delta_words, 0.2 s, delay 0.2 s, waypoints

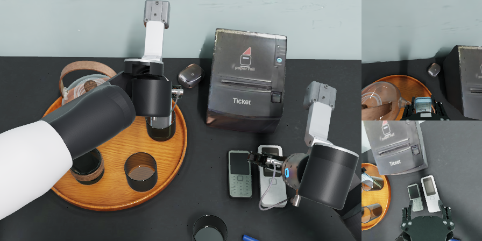R 176 756 389, -8 87 48, 93 23 -27, 68. L -40 751 558, 4 82 57, 100 -1 -7, 44. Camera 848, 0 84 54, 100 0 0

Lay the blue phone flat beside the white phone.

R left 19 up 29 away 7 tipaway 1 cw 10 tipleft 10 open 2 L right 1 up 10 away 2 tipaway 0 close 44
